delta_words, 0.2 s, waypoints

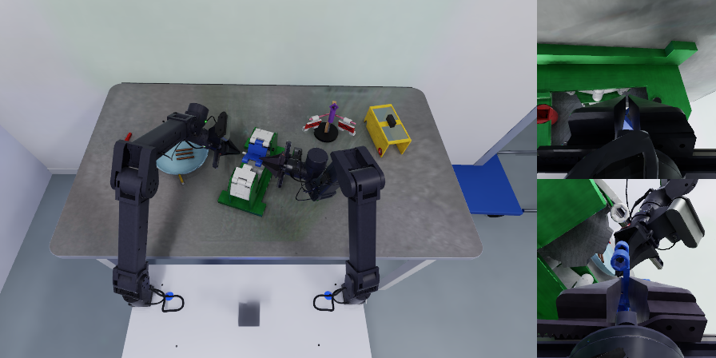R -4 821 576, -95 0 31, 15 -87 48, 6. L -90 840 619, 77 64 6, 6 -16 99, 0. Camera 928, 2 85 52, 100 -2 0

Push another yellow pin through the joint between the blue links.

R right 0 close 6 L right 2 up 4 away 2 tipnear 4 ccw 5 tipright 10
